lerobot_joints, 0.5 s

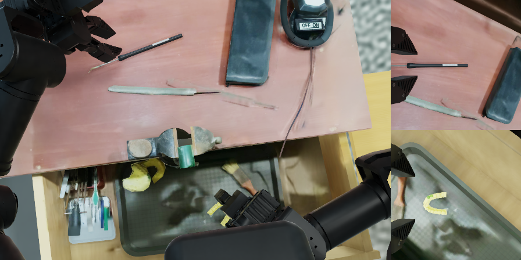R joints -36 -39 111 -138 68 70 90, 133 -70 -69, 0 0 -100, 77 64 0, 69. L joints -52 37 -43 -94 -17 54 -88, 529 155 109, 9 -40 -91, -97 -23 0, 35. Camera 162 26 1009, 17 -2 -99, -15 -99 0
{"right_j1.pos": -36.4, "right_j2.pos": -38.6, "right_j3.pos": 110.5, "right_j4.pos": -137.9, "right_j5.pos": 68.3, "right_j6.pos": 69.9, "right_j7.pos": 90.2, "right_grip.pos": 64, "left_j1.pos": -51.9, "left_j2.pos": 36.7, "left_j3.pos": -42.5, "left_j4.pos": -93.9, "left_j5.pos": -16.5, "left_j6.pos": 54.1, "left_j7.pos": -88.1, "left_grip.pos": 32}

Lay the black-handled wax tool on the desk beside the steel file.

{"done": true}
